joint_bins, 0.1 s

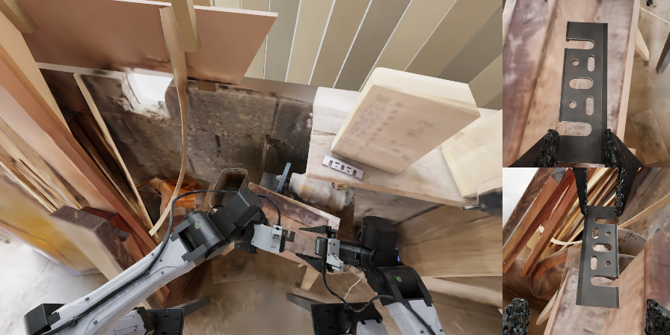R joints 2 50 37 -36 -60 -65, 202 -155 199, 30 88 -38, 93 -18 31, 68. L joints -51 95 87 -47 16 51, 233 -55 207, 12 -60 -79, -93 21 -31, 29. Camera 110 -3 785, 50 -2 -87, -2 -100 1

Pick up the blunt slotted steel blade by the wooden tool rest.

132 128 126 134 132 134 186 128 128 128 128 128 128 0
